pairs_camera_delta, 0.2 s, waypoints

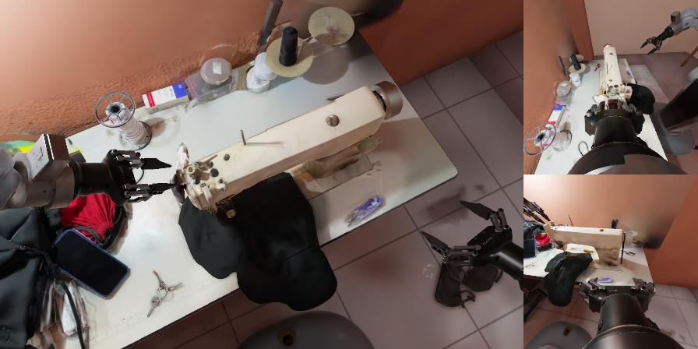R 350 81 718, -46 -42 78, 82 -54 19, 102. L -170 2 679, 65 -3 76, 38 88 -29, 39. Camera 878, 0 -32 -95

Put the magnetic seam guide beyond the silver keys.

L: position x=+9 y=+0 z=+10 rotation rx=+0.0 ry=+0.1 rz=-0.1 grip=-4
